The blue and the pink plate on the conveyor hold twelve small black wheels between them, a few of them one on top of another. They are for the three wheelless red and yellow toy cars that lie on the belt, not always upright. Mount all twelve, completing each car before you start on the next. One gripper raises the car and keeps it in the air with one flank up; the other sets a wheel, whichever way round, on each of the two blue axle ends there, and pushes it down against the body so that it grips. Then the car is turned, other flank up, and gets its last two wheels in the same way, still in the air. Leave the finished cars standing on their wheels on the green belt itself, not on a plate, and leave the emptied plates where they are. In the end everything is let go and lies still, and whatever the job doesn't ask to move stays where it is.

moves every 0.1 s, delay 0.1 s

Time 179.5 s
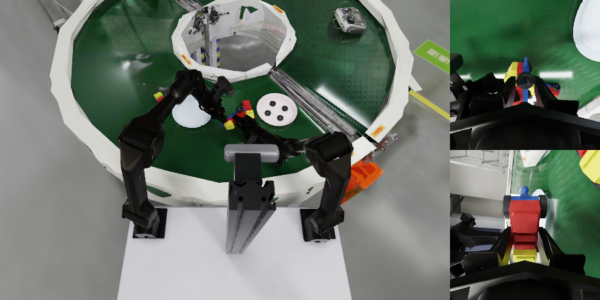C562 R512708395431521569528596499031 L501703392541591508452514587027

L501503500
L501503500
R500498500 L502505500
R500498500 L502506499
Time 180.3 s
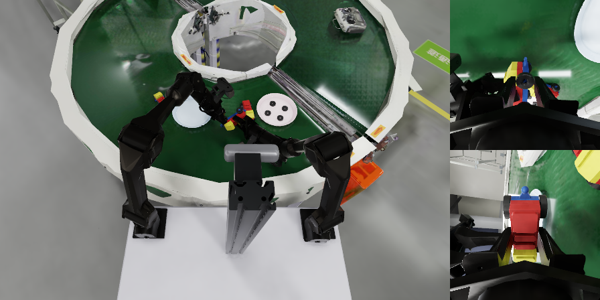C562 R512709395431523569530595497031 L502704392542590509452514586027

R499494500 L504515498
R498492500 L503516498
R497492500502499502490 L502514498
R497491500502499502490 L501513497
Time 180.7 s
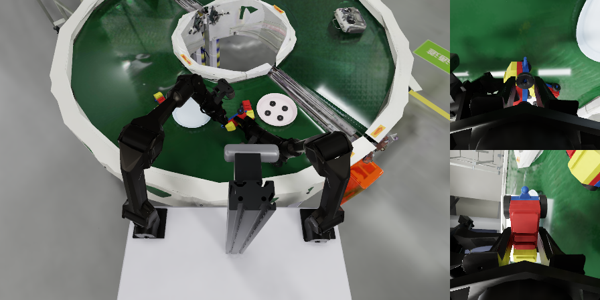C562 R513710396432525569530595496031 L503705392543590510452513587027

R497491500502499503490 L500505498
R497492500502499502490 L498497499
R497492500502499502490 L498498498499502502490
R498495500 L498502498499501503490
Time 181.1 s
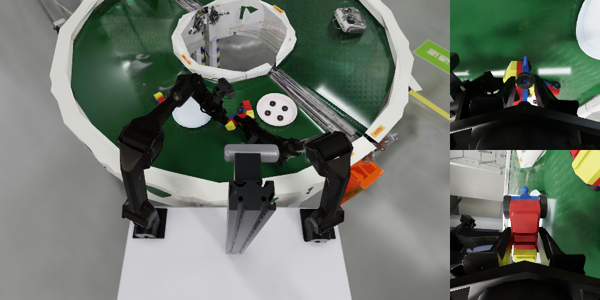C562 R512707396430520569527596499031 L503704393543589511452513587027

R501504500 L498505498499501503490
R501505500 L498506498499501503490
R501505500 L498506498499501502490
R501504500 L498506498
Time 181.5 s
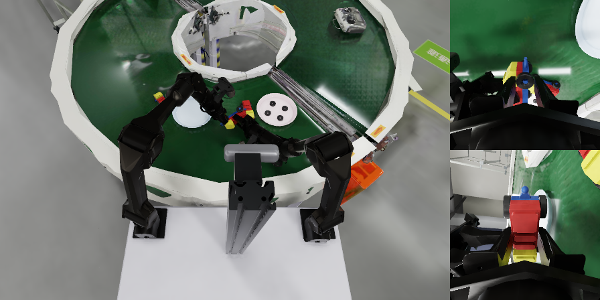C562 R512707396430520569527596500031 L503704393543590511452513587027

R501504500 L499505498
R501504500 L499505498
R501503500 L499504498
R501502501 L499503499
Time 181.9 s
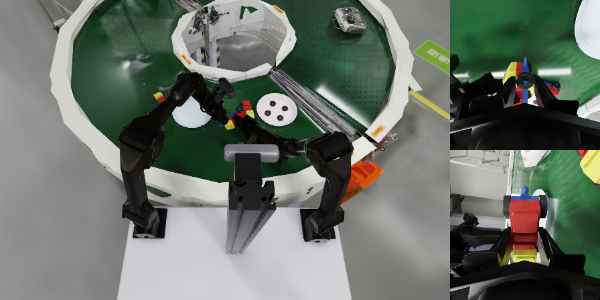C562 R512707395431521569528596499031 L502704392542590510453512587027

R501502501 L499502499
R502501501 L499502499
hold
hold
L500501499499500501516
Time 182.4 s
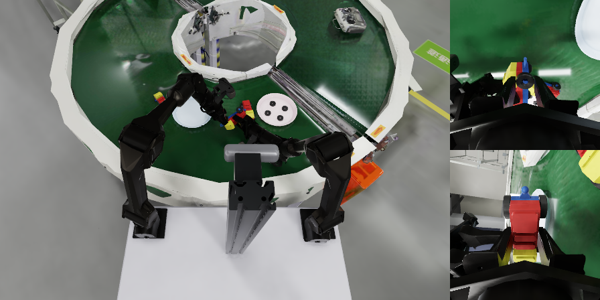C562 R512708395431522569528596499031 L502704392542590510453512587027

L500501499499500501516
L500500500500500500511
L501498501
L501498502
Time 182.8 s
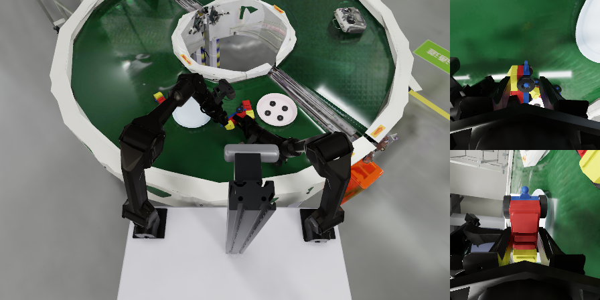C562 R512707395431521569528596499031 L502705392541591509453513587042

L501498502
L501498502
L501498501
L498487501502499499500
L494475502503498499500
R499499503493504502490 L489467502504498498500
R499499506485507502490 L483461504505497498500
R499501509479510503490 L472467508506496498500
R499503508476511503490 L462475512506496499500
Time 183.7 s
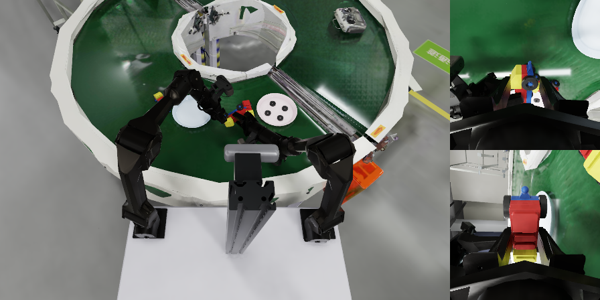C562 R511704398433524571523597489031 L499697392542590512451511587042

R500506508475513503490 L458487515505492500500
R501507507475513504490 L459497515504488501500
R501507507476514504490 L463504516503482501500
R501507506476514504490 L465506521504477501500
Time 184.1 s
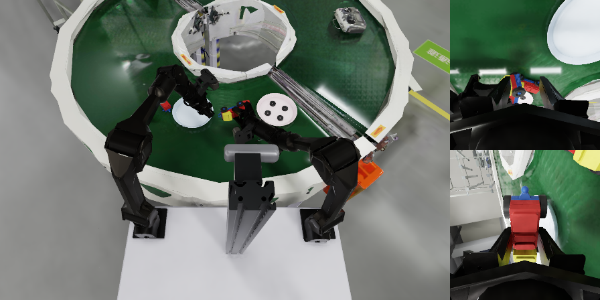C562 R511703401441536572512592464031 L486697396540590518443509582042

R501508505476515504490 L466507524504474501500
R501508504477515504490 L466508526504473502500
R502509503477515504490 L465508526504473502500
R502509503477515504490 L464508526505472502500
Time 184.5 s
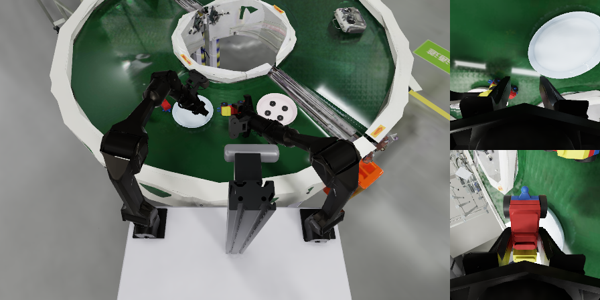C562 R510702404449547572497583444031 L477702401531591528423507564042

R502509502477515504490 L463508527505472503500
R502510501478516504490 L463507527505473503500
R502514501478516503490 L462506528506473503500
R502518501478516502490 L461509528505473504500
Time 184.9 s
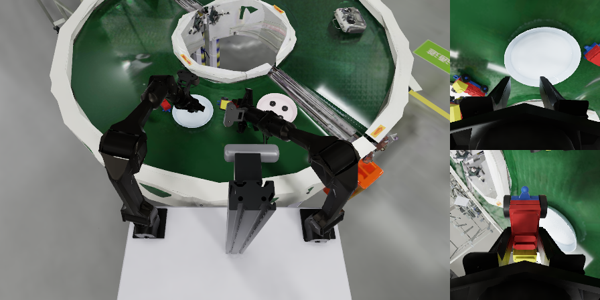C562 R510700407456556571477569431031 L468705407519591536408504539042

R503519502477516502490 L471506522505481503500
R503519502478516501490 L481501516505490503500
R503519501478516501490 L488497512505496502500
R503520500478517501490 L491495511505498502500
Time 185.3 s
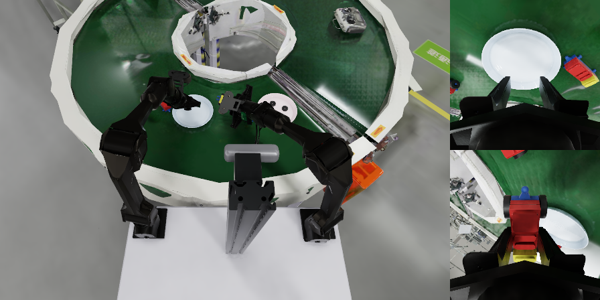C562 R509701410464566566458552425031 L463708410512591539403502525042

R504521499478517501490 L492495510505499503500
R504521498478518501490 L492495510505499502500
R505521498478518500490 L493496509504499502500
R506521497478518500490 L496497506
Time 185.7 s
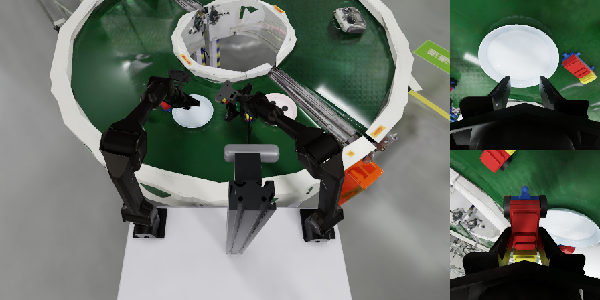C562 R508704413471575559440534428031 L462708412511590542403501524042

R506521496478518500490 L497498503
R507521495479518499490 L499498502
R508520494479519499490 L500498501
R509520494479519499490
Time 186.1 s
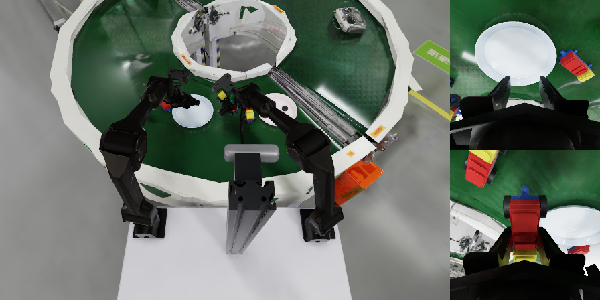C562 R506707415476583551424516437031 L461708413510590542403500524042

R510519493479519499490
R512518492479520498490
R514518492480520498490
R516517491480521499490
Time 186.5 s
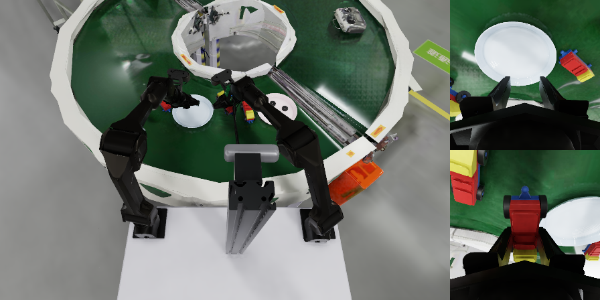C562 R504711417480589541411502454031 L461708413510590542403500524042

R516524491483514496490
R515529491485508493490
R515528489488503491490
R515519487490501492490
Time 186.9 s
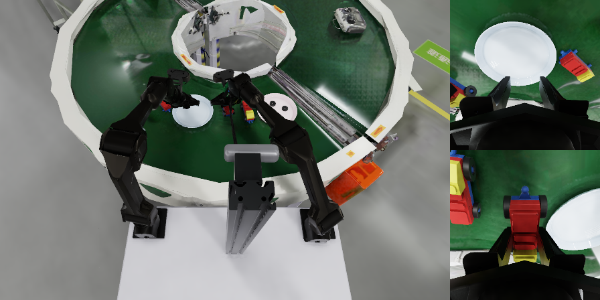C562 R504719419484593534406496466031 L461708413510590542403500524042

R516509486492500493490
R515502486494500493490
R515501486494500493490
R515501486494499493490
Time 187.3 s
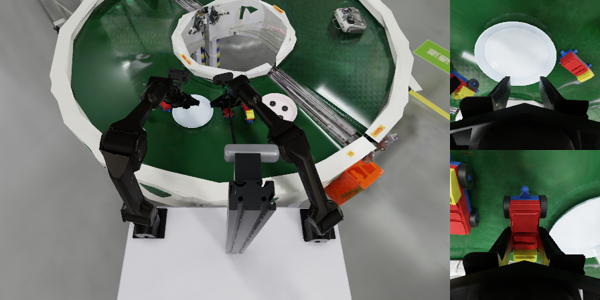C562 R504721419484593533406495466031 L461708413510590543403500524042

R515501487494499493490
R514506488495499493490
R512510490496500494490
R509513493497500496490
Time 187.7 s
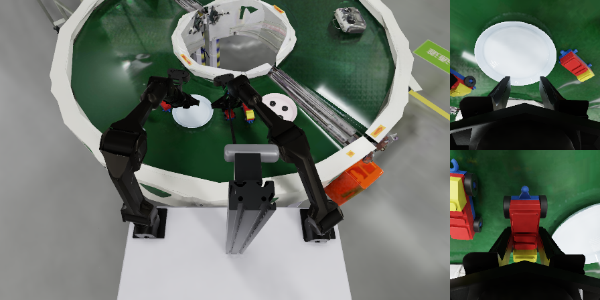C562 R506722417487595530406497467031 L461708413510590543403500524042

R507513494497500497490
R505512495498500497490
R505508496498500498490
R505509495498500497490
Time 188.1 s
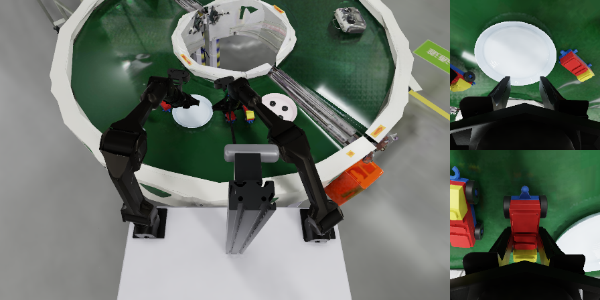C562 R507725416488595529406498467031 L461708413510590543403500524042

R505510495497500497490
R505512495497500497490
R505513495497500497490
R505512495497500497490
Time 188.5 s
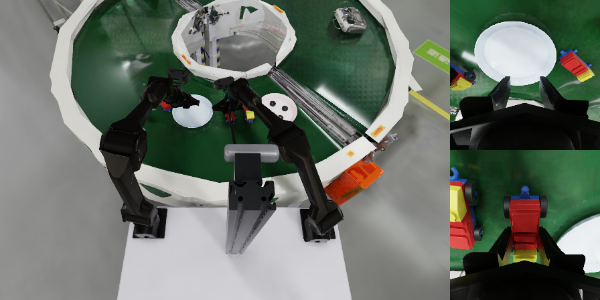C562 R507725417487595529406498466031 L461708413510590543403500524042

R505512494497500497490
R506511494497500497490
R505510494497500497490
R505508494497500497490
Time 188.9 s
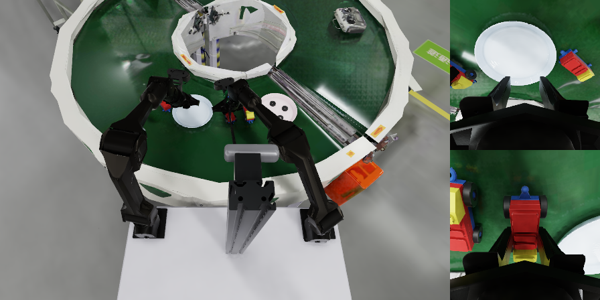C562 R507727417488595529406498466031 L461708413510590543403500524042

R505507494497500497490
R505507494497500497490
R504507495497500498490
R503505496
R502503497
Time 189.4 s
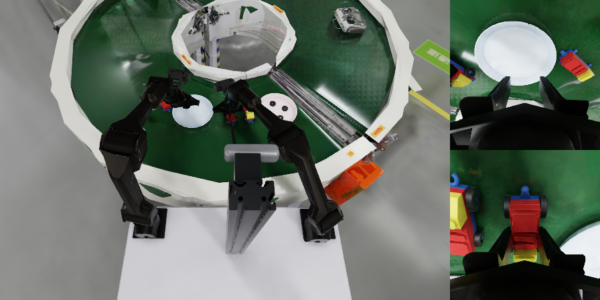C562 R508728416489596527406499466031 L461708413510590543403500524042

hold
hold
hold
hold
R500499500500500500516 L492502506498493499512
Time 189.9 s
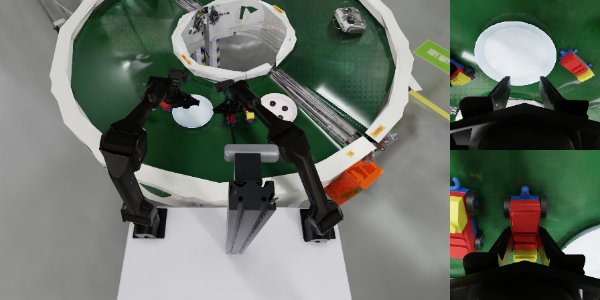C562 R508729415490596527406499467031 L461708413510590543403500524042

R500500500500500500516 L484505511497486498512
R500500500500500500512 L477508513496480498506
L474513511493478498500
R501485498 L473514511493478498500
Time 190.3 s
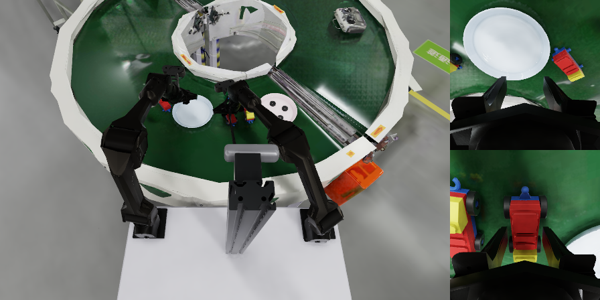C562 R508729415490596527406499467046 L456708418504590543400502506053

R502471496501500501500 L473513511493478498500
R507459496504497502500 L474512510493479498500
R512450500508494504500 L475511509493479498500
R511463501507494503500 L481509504494485499500
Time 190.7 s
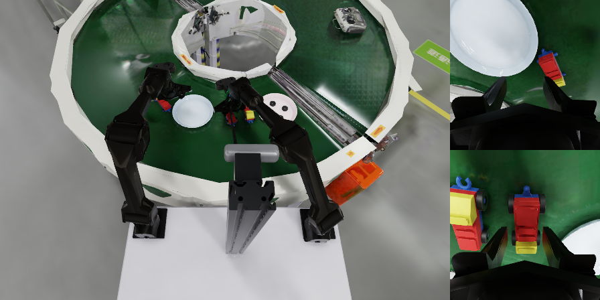C562 R510719413489595528406499465046 L448711424497592539402505481053

R516469506510491504500 L482508503494486499500
R519473507511489505500 L482508504494485499500
R518475508511489505500 L483507503494486500500
R510481508509493504500 L482509502494484500500
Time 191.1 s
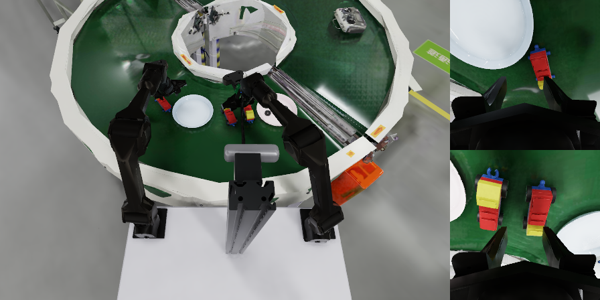C562 R518710413483592534410500456046 L443712428493593535407507464053

R501490507506496503500 L480509503493482499500
R495496504503498502500 L479510503493481499500
R495499504502498502500 L481509501492482499500
R495498504502499502500 L484507498493486500500
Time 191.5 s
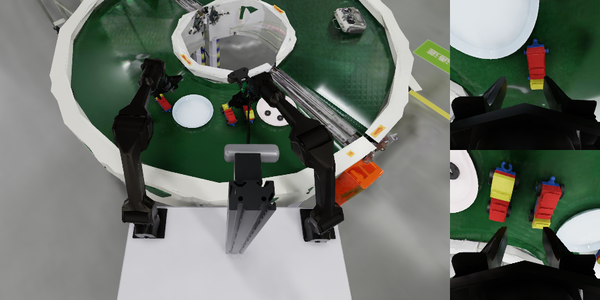C562 R519708414481591537412501453046 L439715432489595529416507447053

R495498504502499502500 L488508495494492501500
R496499504 L490508494495496502500
R497499503 L492508494495498502500
R498500502 L492507494495499502500
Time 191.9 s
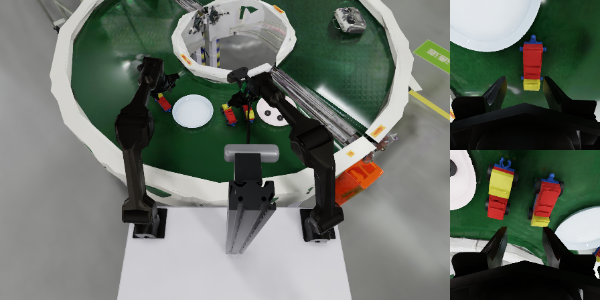C562 R518707414480590538412500453046 L437718433488596526420506441053

L491507493495499502500
L491506493495499502500
L493504492495500502500
L494501492495500502500
